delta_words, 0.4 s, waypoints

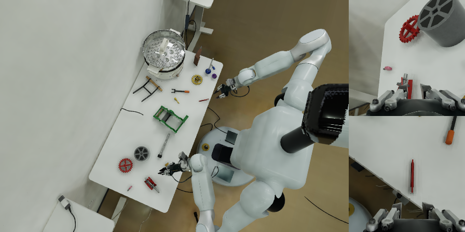R 297 1280 455, -48 87 -11, -22 0 98, 37. L -97 1243 -83, -80 56 -21, 31 69 66, 23. Camera 1336, 0 97 23, 100 0 0

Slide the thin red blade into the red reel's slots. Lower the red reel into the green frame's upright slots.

R right 0 tipaway 0 open 1 L right 4 down 18 near 40 tipnear 2 ccw 5 tipleft 1 open 1
